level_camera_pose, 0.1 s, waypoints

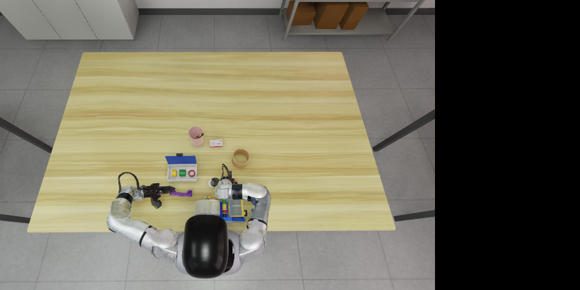R 61 1060 280, 18 89 42, 2 42 -91, 16. L -202 1013 224, 84 49 21, 51 -86 -1, 12. Camera 1101, 0 92 40, 100 0 0
R515765320518589542502542409016 L449753306584549521551414499012

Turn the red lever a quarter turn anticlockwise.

R515765320518589542503542409008 L449753306585548522550413500005
